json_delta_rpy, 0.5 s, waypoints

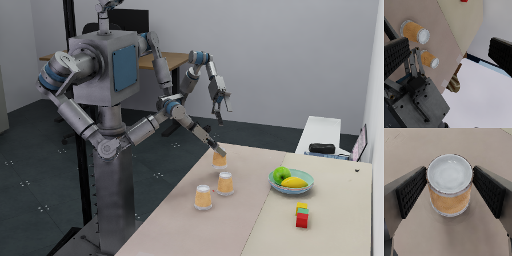R 504 67 109, 46 54 -71, 74 -67 -2, 55. L 528 61 268, 45 -70 -56, 49 -33 81, 87. Camera 1023 -1745 906, -32 88 -34, 94 34 0

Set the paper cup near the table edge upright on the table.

{"right": {"position": {"x": 16.2, "y": -79.3, "z": 21.9}, "rotation": {"roll": 22.2, "pitch": 21.1, "yaw": -18.1}, "grip": 0.56}, "left": {"position": {"x": -0.8, "y": -34.0, "z": -14.4}, "rotation": {"roll": -5.5, "pitch": -0.8, "yaw": 4.6}, "grip": 0.92}}
